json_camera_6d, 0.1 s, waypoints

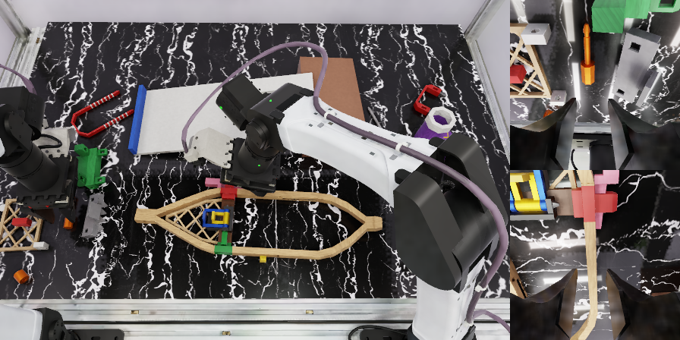R 7 27 731, -28 42 86, 6 -89 46, 30. L -362 82 702, -2 44 90, 100 -5 4, 33. Camera 724, 1 -45 -89
{"right": {"position": [0.007, 0.027, 0.731], "rotation": [-0.958, -0.182, -0.221, 0.063, -0.888, 0.455], "gripper": 0.030}, "left": {"position": [-0.362, 0.082, 0.702], "rotation": [-0.060, -0.897, 0.438, 0.998, -0.046, 0.044], "gripper": 0.033}}

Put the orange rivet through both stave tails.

{"right": {"position": [0.002, 0.035, 0.746], "rotation": [-0.962, -0.172, -0.211, 0.060, -0.890, 0.453], "gripper": 0.030}, "left": {"position": [-0.367, 0.087, 0.718], "rotation": [-0.056, -0.903, 0.426, 0.998, -0.044, 0.039], "gripper": 0.032}}
